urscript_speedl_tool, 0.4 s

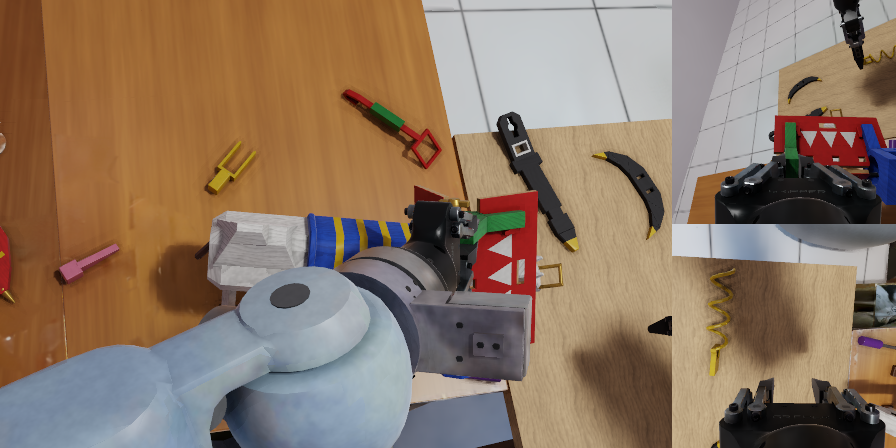R 477 762 184, -32 94 8, -94 -31 -15, 41. L 197 575 214, 52 68 52, 12 55 -83, 14. Camera 872, 13 93 35, 99 -14 0

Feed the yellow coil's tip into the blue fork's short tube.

speedl(in_tool([0.003, -0.193, 0.065, -0.09, 0.24, 0.32]), a=5) # right
rq_move(155) # right
speedl(in_tool([0.000, 0.000, 0.000, 0.00, 0.00, 0.00]), a=5) # left
rq_move(255) # left
